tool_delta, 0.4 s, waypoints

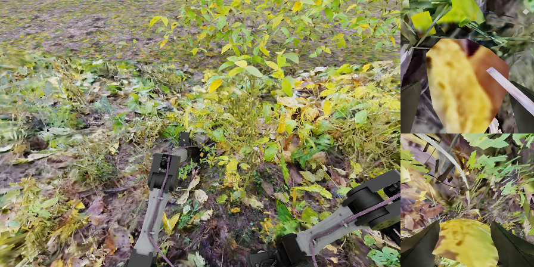R 648 789 343, -1 100 0, -97 -1 -25, 51. L -7 952 792, 51 66 56, 75 -1 -67, 86. Camera 987, 0 69 72, 100 0 0

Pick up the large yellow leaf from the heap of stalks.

R491521473502499487493 L495502468498500501501
